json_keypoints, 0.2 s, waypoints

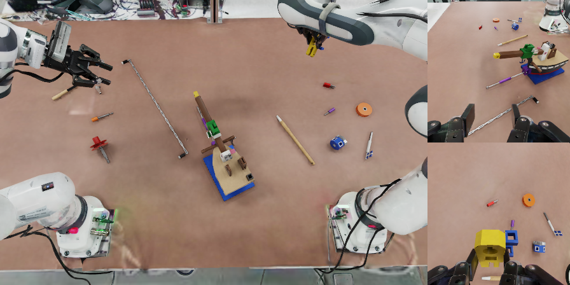R 541 -336 327, -9 -42 -90, -73 -59 35, 34. L 406 361 346, 1 -77 -63, -100 -1 1, 48. Camera -85 18 1042, 34 0 -94, -1 -100 -1
{"right": {"points": [551.2, -285.8, 435.3, 560.2, -320.5, 317.7, 521.2, -352.2, 336.2]}, "left": {"points": [405.2, 453.9, 422.3, 371.8, 360.6, 346.5, 440.0, 361.4, 346.2]}}

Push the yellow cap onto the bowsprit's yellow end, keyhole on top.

{"right": {"points": [535.4, -278.2, 439.6, 540.3, -326.5, 329.4, 525.6, -339.0, 336.1]}, "left": {"points": [405.1, 453.9, 422.3, 372.1, 360.5, 346.6, 439.7, 361.4, 346.2]}}
